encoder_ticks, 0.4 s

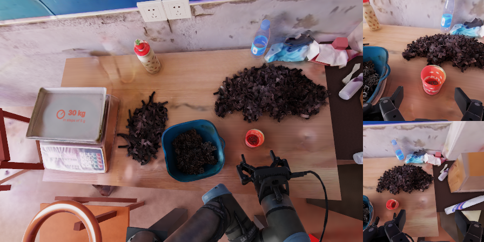R joints -74 -55 -110 -78 83 16, 379 -339 429, 48 -2 -88, -4 -100 0, 87. L joints -142 -111 -129 -2 133 -51, 365 -121 110, 77 14 -62, 17 -99 -1, 88. Camera 293 -4 851, 24 18 -95, 4 -98 -18
1205,1420,794,1158,2989,2232,87,430,784,585,2023,3565,1466,88

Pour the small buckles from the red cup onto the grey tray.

1205,1420,794,1158,2989,2232,87,418,758,602,2026,3573,1452,88
